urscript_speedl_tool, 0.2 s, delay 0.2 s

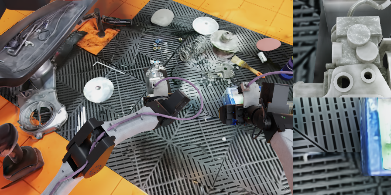R 313 678 353, -7 80 59, 99 0 12, 93. L 44 796 474, -13 60 79, 99 0 16, 65. Camera 854, 0 86 51, 100 0 0

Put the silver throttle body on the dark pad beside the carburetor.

speedl(in_tool([0.000, 0.000, 0.000, 0.00, 0.00, 0.00]), a=5) # right
rq_move(0) # right
speedl(in_tool([-0.015, 0.003, 0.012, 0.00, 0.00, 0.00]), a=5) # left
rq_move(192) # left
